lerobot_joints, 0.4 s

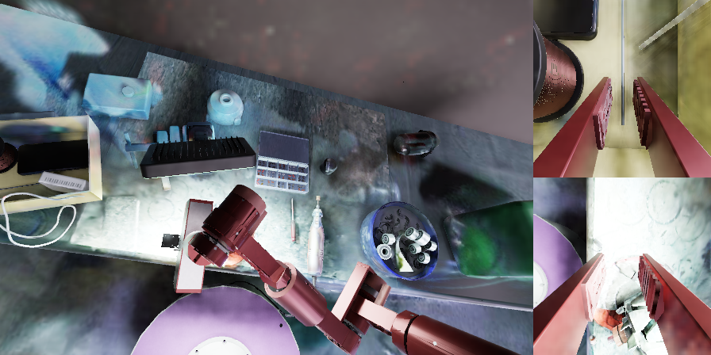R joints 149 -101 -127 -101 2 109 -33, 408 3 108, 19 12 -98, 94 -32 14, 27. L joints 15 80 -87 -79 -41 110 77, 614 390 118, 0 -47 -88, -100 0 0, 17. Base. Head -20 72. Camera 327 -21 744, 28 -30 -91, -26 -94 22
{"right_j1.pos": 148.6, "right_j2.pos": -100.6, "right_j3.pos": -126.9, "right_j4.pos": -100.5, "right_j5.pos": 1.6, "right_j6.pos": 108.8, "right_j7.pos": -32.9, "right_grip.pos": 29, "left_j1.pos": 15.0, "left_j2.pos": 79.7, "left_j3.pos": -86.8, "left_j4.pos": -78.7, "left_j5.pos": -40.9, "left_j6.pos": 110.1, "left_j7.pos": 77.5, "left_grip.pos": 18, "forward.pos": 0.0, "left.pos": 0.0, "turn_left.pos": 0.0, "pan.pos": -20.0, "tilt.pos": 71.6}

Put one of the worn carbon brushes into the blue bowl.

{"right_j1.pos": 148.6, "right_j2.pos": -100.6, "right_j3.pos": -126.9, "right_j4.pos": -100.5, "right_j5.pos": 1.6, "right_j6.pos": 108.8, "right_j7.pos": -32.9, "right_grip.pos": 27, "left_j1.pos": 14.7, "left_j2.pos": 79.7, "left_j3.pos": -86.8, "left_j4.pos": -79.5, "left_j5.pos": -41.1, "left_j6.pos": 111.3, "left_j7.pos": 76.7, "left_grip.pos": 18, "forward.pos": -0.2, "left.pos": 0.1, "turn_left.pos": 0.0, "pan.pos": -19.9, "tilt.pos": 71.5}
